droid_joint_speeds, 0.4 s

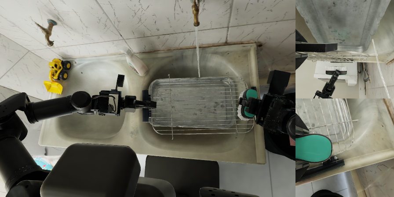R joints -11 -98 41 -124 -127 19 -29, 355 -361 87, 41 15 -90, -19 -95 -25, 50. L joints 98 122 64 -114 147 22 -6, 331 24 128, 5 -90 -42, 2 -42 91, 15. Camera 145 -196 867, 27 30 -91, 8 -95 -29

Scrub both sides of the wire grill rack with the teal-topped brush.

[0.20, -0.02, -0.17, 0.00, -0.02, -0.04, 0.02, 0.99, 0.00, 0.00, 0.00, 0.00, 0.00, 0.00, 0.00, 1.00]
